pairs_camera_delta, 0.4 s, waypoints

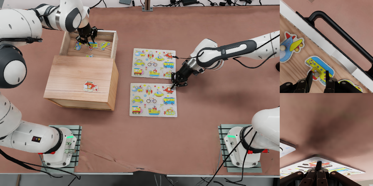R 211 -36 1087, -53 72 45, 70 67 -24, 0. L -305 -316 1046, 2 33 94, 80 -58 18, 30. Camera 1041, -2 -31 -95

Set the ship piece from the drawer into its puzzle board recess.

R: position x=-8 y=+2 z=+20 rotation rx=+0.0 ry=-0.1 rz=+0.4 | L: position x=-4 y=+2 z=-8 rotation rx=+1.0 ry=+0.0 rz=+0.2 grip=-1
